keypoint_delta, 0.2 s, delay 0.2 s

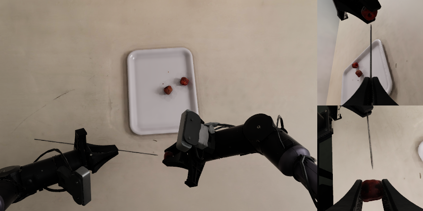R 27 747 106, -76 64 -11, 18 37 91, 21. L -109 749 119, 84 39 36, -9 77 -63, 2. Camera 883, 0 96 29, 100 0 0

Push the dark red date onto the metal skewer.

R491504503501500502499497494 L500500500501496503500503497
